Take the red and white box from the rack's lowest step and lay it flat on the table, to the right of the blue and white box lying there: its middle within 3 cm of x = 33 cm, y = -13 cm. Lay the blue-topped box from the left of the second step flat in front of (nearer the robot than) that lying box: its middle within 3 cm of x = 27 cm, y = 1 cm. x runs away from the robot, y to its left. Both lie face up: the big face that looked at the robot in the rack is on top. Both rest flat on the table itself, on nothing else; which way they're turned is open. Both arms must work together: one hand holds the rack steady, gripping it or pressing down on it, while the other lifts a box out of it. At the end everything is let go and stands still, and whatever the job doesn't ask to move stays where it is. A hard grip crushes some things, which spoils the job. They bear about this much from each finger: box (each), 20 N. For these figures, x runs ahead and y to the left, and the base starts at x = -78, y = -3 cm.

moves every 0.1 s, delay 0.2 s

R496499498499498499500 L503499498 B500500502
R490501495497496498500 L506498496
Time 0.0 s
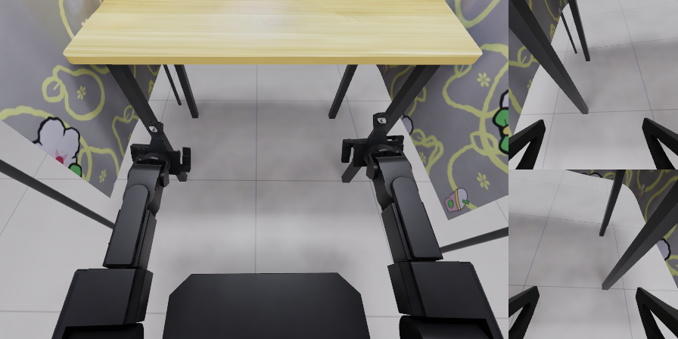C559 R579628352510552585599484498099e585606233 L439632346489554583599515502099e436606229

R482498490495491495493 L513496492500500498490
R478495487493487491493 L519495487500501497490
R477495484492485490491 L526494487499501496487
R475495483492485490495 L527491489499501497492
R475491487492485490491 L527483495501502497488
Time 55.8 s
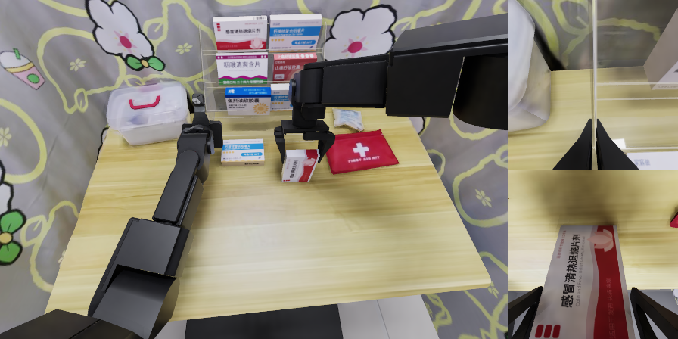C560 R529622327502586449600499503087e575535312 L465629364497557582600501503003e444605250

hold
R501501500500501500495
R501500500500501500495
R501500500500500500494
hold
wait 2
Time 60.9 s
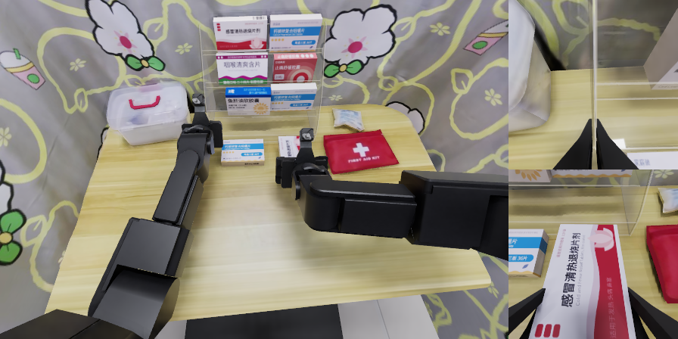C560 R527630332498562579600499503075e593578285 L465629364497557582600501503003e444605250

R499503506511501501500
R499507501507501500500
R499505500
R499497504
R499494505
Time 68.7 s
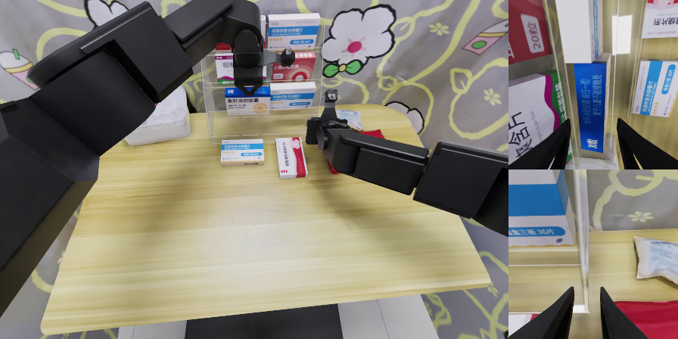C560 R545629367497558581600500503024e600569288 L496603374501598522503522402047e445543309

R499500500500500500495
R500500500500500500495
R500500500500500500495
R501500500500500499495
R500500500500500500495
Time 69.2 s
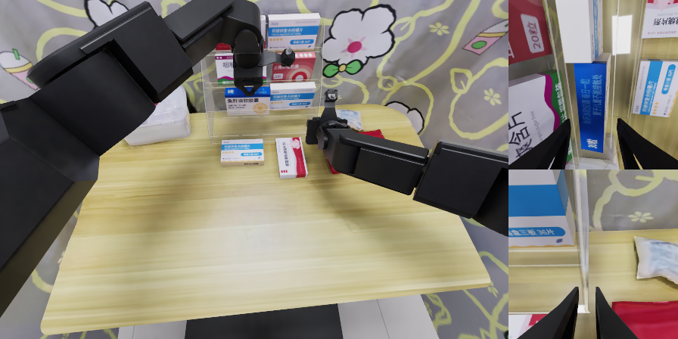C560 R545629367497558581600500503015e600569288 L496603374501598522503522402047e445543309

R500500500500500500495
R500501499500500500495
R500501499500500500495
hold
hold
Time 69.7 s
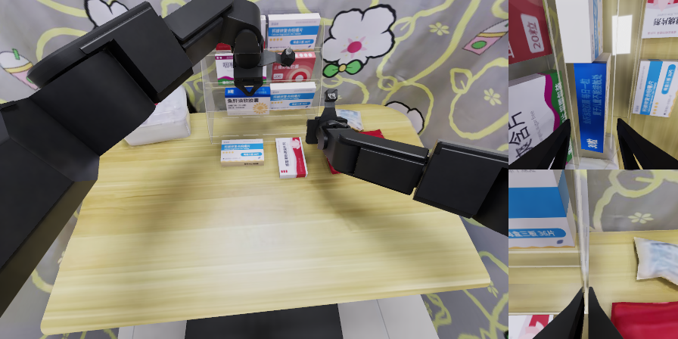C560 R545629367497558582600500503003e600569288 L496603374501598522503522402047e445543309

hold
hold
R501501499500500500507
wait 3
L498500501
L498500501
L497503502501499501500
L495506503
L496512501
L495517500499498501500
L496521499
L497524498
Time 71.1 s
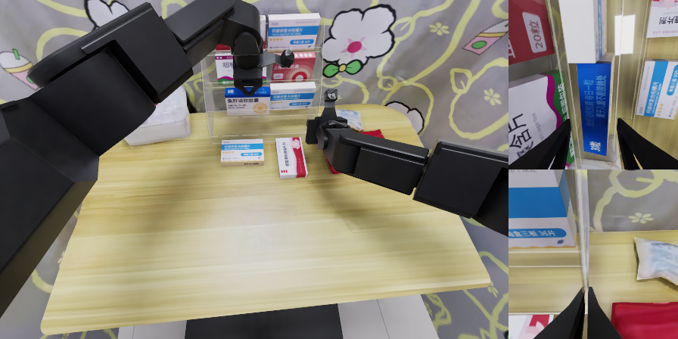C560 R545629367497558582600500503003e600569288 L495604375500597524503524403047e445543309

L500523496
L501525494
L500525492497500501500
L499525490496499502500
L498525488496499502496
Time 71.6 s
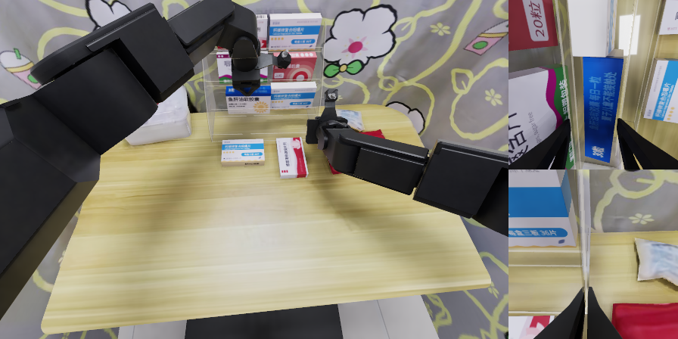C560 R545629367498557582600500503003e600569288 L494606378501596527504527404047e446543310

L498525488496499502500
L497525487495500502494
L497525486495500502494
L497525485495500502494
L497525485495500502494
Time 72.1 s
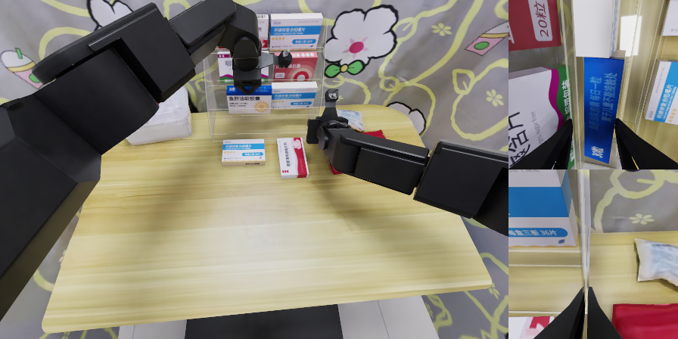C560 R546629367498557582600500503003e600569288 L495606379501596528505527404040e446543310

L497525485495501501494
L498525485495501501494
L498509494498500500494
L500495503501500500494
L501493504502500500494
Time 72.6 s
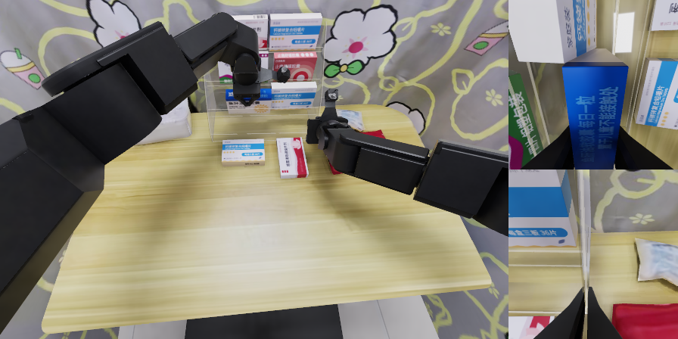C560 R546629367498557582600500503003e600569288 L494614374499598522504522403029e447547309

L502494503501500499495
L501495502
L502495502
L502495502
L501491501501500500507
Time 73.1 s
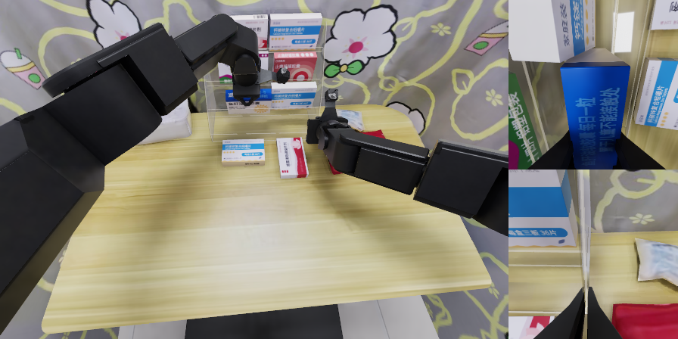C560 R546629367498557582600500503003e600569288 L494614374499598522504522403025e446547308

L501486500
L502475497
L501467495
L501468491503496496500
L503472487504492495500
L505485478505489494500
